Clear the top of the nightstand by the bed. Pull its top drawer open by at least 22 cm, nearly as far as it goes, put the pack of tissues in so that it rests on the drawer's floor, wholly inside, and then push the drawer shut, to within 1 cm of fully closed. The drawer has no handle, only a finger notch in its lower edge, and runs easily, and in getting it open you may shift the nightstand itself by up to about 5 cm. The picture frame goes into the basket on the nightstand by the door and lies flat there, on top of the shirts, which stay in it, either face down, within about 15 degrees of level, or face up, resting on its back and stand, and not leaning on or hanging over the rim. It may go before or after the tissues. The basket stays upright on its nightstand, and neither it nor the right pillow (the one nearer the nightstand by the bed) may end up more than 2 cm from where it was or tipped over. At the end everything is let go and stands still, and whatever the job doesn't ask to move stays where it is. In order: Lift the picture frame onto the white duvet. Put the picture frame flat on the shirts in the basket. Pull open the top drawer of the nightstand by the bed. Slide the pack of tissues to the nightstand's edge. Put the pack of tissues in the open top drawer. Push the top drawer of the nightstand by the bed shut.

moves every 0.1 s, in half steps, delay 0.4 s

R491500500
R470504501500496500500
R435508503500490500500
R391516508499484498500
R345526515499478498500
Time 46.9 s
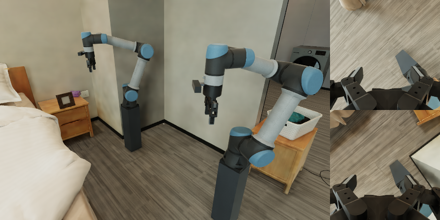C525 R346602658502600502498498600085 L546601436500600500502500600085

R301538529497472499500
R262554546497466499500
R307546542497474499500
R284560560497470499500
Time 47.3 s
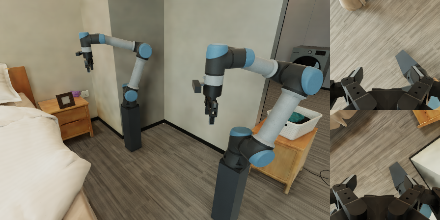C525 R339603659502600502495498600085 L546601436500600500502500600085

R264578583497466499500
R310568572497472499500
R286588599497468499500
R268612627497464499500
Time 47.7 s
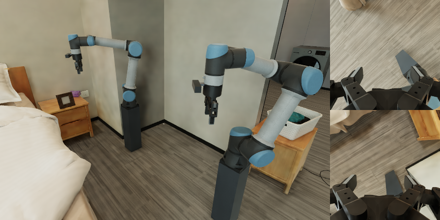C525 R315607662502600502482499598085 L546601436500600500502500600085

R312594608497472499500
R296618638497468499500
R352590607497476499500
R335616637497472499500
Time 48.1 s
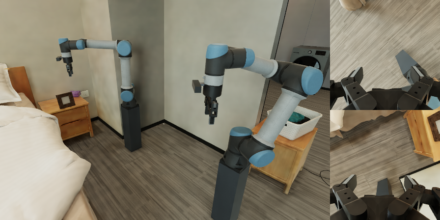C525 R290616671502600501470500595085 L546601436500600500502500600085

R325640667497466499500
R358618639498472501500
R354638666498470501500
R361650680498468501500
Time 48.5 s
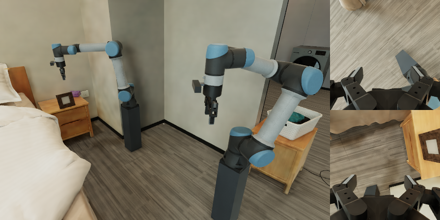C525 R266628686502600500458501591085 L546601436500600500502500600085

R392622645498476501500
R398634658498474501500
R411634656498476501500
R420636656497476499500
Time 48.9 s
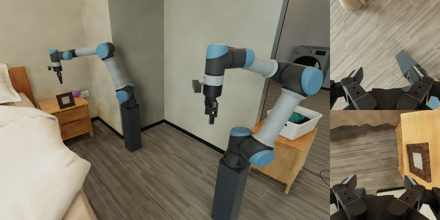C525 R247643704502600500447501585085 L546601436500600500502500600085

R433624641497478499500
R451598610499484498500
R471568574500490500500
R485542543500494500500
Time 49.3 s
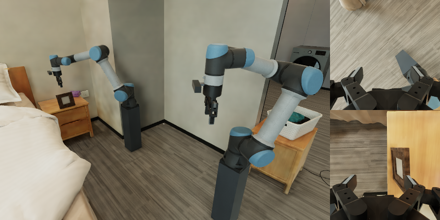C525 R234658723501600499438501578085 L546601436500600500502500600085

R493524523
R497514512
R499510507
R500508504
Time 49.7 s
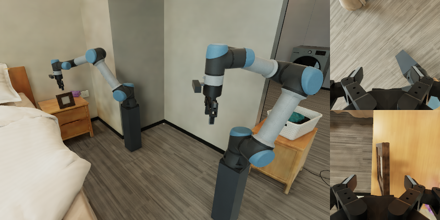C525 R228670736501600499432501573085 L546601436500600500502500600085

R502506504
R501504502
hold
hold
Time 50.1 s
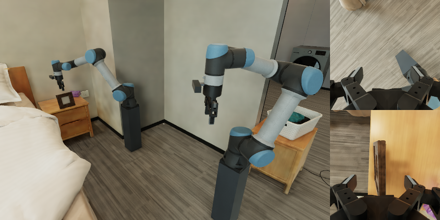C525 R227672738501600499431501573085 L546601436500600500502500600085

hold
hold
hold
R505532502496498495500
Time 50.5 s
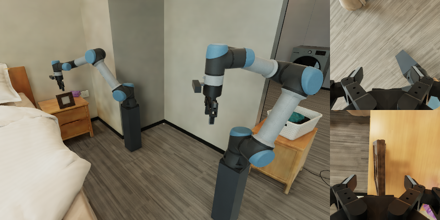C525 R227672739501600499431502573085 L546601436500600500502500600085

R516590506489494490500
R521620507484494485500
R519608507487494486500
R515578504491496491500
R510546502496498495500
R507524501
R504512500
R502506499
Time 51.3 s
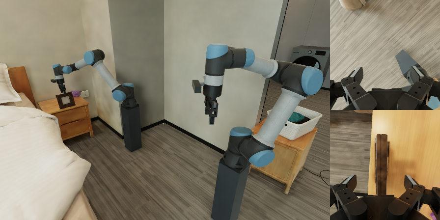C525 R229683740506600494430508571085 L546601436500600500502500600085

R502504499
hold
hold
hold
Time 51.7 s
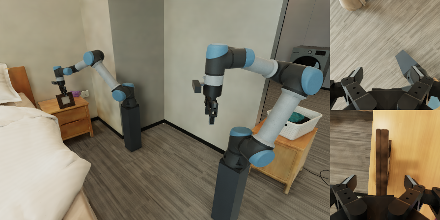C525 R229687740507600493430510570085 L546601436500600500502500600085

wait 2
R498498501500500500460
R498498501500500500460
R498498501500500500460
hold
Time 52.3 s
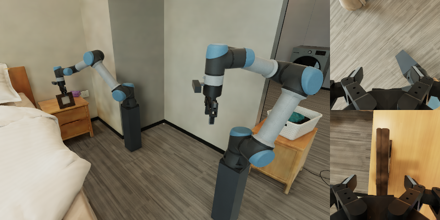C525 R230688740507599493430510570085 L546601436500600500502500600085

R500498500500500500460
R500500500500500500460
R500500500500500500460
R500500500500500500460
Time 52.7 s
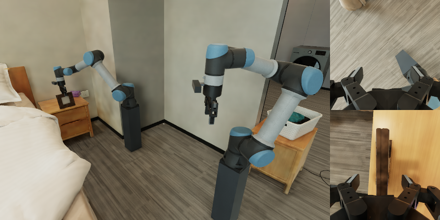C525 R230688740507599493430510570068 L546601436500600500502500600085

R500500500500500500461
R500500500500500500473
R500500500500500500483
R500500500500500500484
